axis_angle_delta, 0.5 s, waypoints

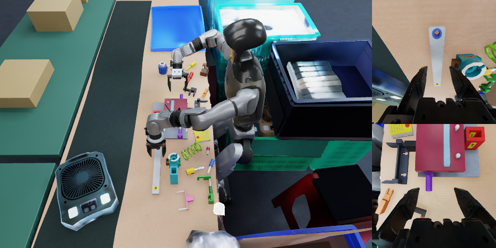R 255 -177 60, 3 57 -82, 100 -6 -1, 69. L 351 195 52, 2 23 -97, -100 7 0, 44. Camera 260 737 948, -3 -61 -79, -100 5 0

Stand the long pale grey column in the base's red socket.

right position: 0.0 0.0 0.0; rotation: -0.32 0.57 0.75 0.1; gripper: 7.0
left position: 0.4 1.4 0.1; rotation: 0.60 -0.19 0.77 2.6; gripper: 4.5
